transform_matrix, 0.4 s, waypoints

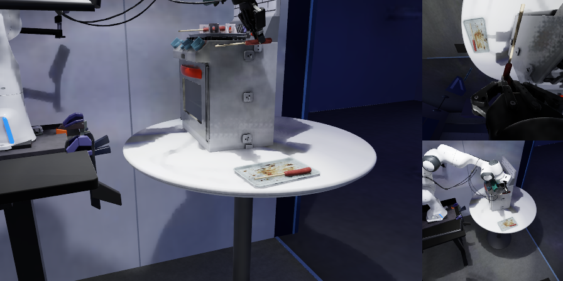R 697 -237 368, 41 -5 -91, 13 99 1, 12. Camera 134 -1094 367, 41 86 -29, 90 -43 0
matrix: -0.902 0.132 0.410 0.697 0.124 0.991 -0.048 -0.237 -0.413 0.008 -0.911 0.368; gripper: 0.012

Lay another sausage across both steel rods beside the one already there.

matrix: -0.916 0.147 0.372 0.677 0.143 0.989 -0.040 -0.075 -0.374 0.017 -0.927 0.459
